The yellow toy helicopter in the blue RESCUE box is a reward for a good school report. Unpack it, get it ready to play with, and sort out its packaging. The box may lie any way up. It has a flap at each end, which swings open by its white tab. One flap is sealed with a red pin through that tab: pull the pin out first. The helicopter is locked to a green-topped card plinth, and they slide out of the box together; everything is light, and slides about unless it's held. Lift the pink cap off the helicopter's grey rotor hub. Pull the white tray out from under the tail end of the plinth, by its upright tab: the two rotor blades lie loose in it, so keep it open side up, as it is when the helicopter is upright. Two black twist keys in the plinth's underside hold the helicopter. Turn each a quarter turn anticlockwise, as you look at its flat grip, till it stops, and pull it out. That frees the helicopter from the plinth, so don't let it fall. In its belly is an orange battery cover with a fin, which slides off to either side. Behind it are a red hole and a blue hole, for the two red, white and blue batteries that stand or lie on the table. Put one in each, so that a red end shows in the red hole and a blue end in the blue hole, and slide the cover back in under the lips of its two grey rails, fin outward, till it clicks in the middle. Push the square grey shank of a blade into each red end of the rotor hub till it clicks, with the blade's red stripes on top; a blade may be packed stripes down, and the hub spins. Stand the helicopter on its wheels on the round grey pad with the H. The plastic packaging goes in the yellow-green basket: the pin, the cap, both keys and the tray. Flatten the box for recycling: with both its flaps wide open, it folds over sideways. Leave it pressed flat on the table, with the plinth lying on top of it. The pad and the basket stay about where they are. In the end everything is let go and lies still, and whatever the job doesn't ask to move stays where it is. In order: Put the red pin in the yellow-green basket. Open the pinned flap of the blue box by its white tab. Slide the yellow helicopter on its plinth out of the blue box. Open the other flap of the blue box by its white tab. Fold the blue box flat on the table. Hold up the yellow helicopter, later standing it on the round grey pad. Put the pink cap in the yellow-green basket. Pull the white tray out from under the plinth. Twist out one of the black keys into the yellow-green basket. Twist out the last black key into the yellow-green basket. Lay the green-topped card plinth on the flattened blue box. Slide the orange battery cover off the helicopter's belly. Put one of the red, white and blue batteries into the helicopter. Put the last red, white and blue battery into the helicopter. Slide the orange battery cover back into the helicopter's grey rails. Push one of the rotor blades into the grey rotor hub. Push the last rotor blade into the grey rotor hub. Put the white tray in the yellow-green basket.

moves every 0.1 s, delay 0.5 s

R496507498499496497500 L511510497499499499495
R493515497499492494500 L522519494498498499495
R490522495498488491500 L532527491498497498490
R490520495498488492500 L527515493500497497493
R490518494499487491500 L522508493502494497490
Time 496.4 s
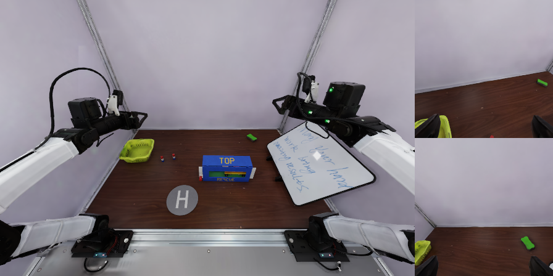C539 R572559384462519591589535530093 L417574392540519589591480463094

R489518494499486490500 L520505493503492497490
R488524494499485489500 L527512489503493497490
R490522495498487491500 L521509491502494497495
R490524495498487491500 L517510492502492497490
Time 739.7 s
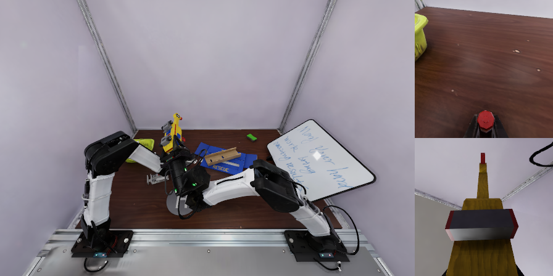C539 R463582356468457584420561501044 L441654402475546585595497530014

L501487500
L501474500
L496463500498500498490
L491452501497500496490
L479449503495501491490
L466454503491501487490
L454466501487501486490
L453476496484502486490
L464486492484504488490
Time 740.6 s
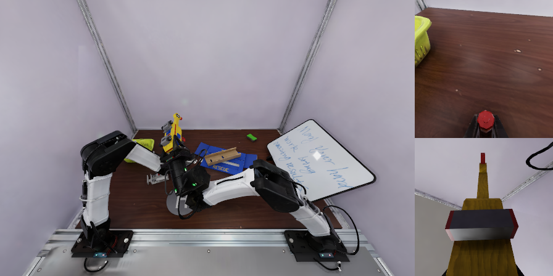C539 R463582356468457584420561501044 L441651401475548584596499530014

L468489488482505488490
L469486486482506487490
L475483488485505488490
L474477484484505488490
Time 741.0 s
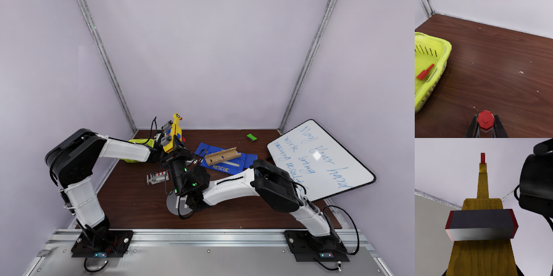C539 R463582356468457584420561501044 L430637403479554581594489531014

L475476479482505488490
L483482480485506490490
L482483473483504490490
L484486465480504491490
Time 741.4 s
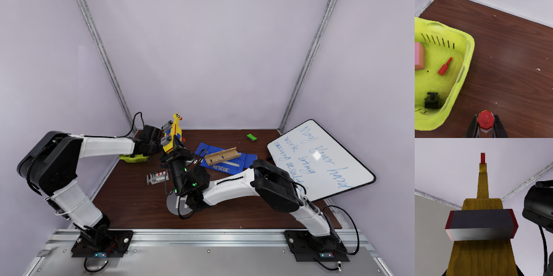C539 R463582356468457584420561501044 L418635401486569571593483534014

L488486457476503490490
L489485452475501490490
L494490445474499491490
L499496440473498492490
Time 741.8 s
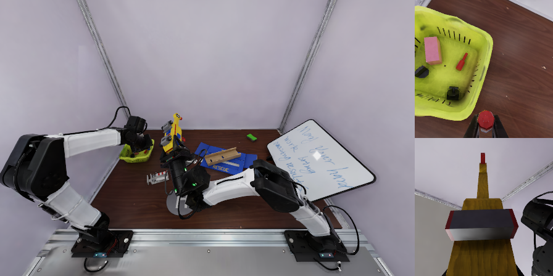C539 R463582356468457584420561501044 L409629398493579561590478538014

L503501439472496492490
L505503440473494492490
L506506444473492492490
L507509447473491491490
